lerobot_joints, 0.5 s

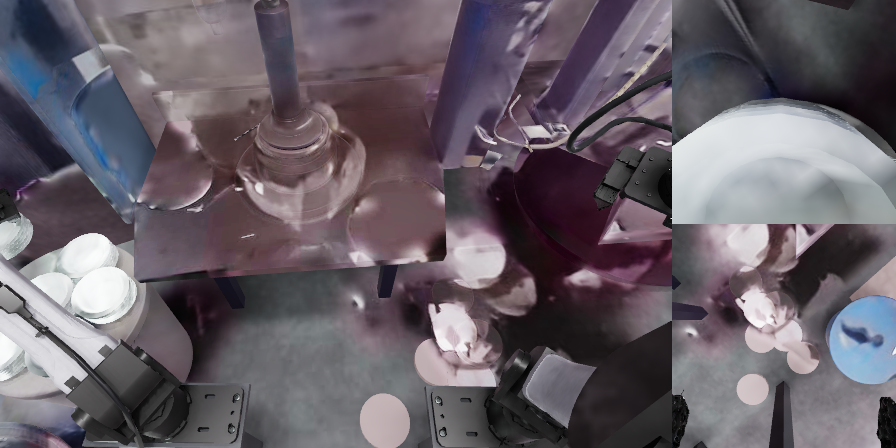R joints -38 66 67 -69 0 -1, 195 -381 187, 28 -22 -93, -61 -79 0, 94. L joints 56 142 111 -38 6 18, 325 681 -24, 28 24 -93, 60 -80 -2, 87. Camera -82 -9 561, 58 2 -81, 2 -100 -2
{"right_j1.pos": -38.0, "right_j2.pos": 66.5, "right_j3.pos": 66.6, "right_j4.pos": -69.0, "right_j5.pos": 0.1, "right_j6.pos": -0.6, "right_grip.pos": 100, "left_j1.pos": 55.7, "left_j2.pos": 141.5, "left_j3.pos": 110.5, "left_j4.pos": -37.6, "left_j5.pos": 5.5, "left_j6.pos": 17.5, "left_grip.pos": 92}

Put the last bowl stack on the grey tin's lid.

{"right_j1.pos": -38.0, "right_j2.pos": 66.5, "right_j3.pos": 66.6, "right_j4.pos": -69.0, "right_j5.pos": 0.1, "right_j6.pos": -0.6, "right_grip.pos": 100, "left_j1.pos": 55.7, "left_j2.pos": 154.6, "left_j3.pos": 111.1, "left_j4.pos": -28.3, "left_j5.pos": 5.2, "left_j6.pos": 16.1, "left_grip.pos": 81}
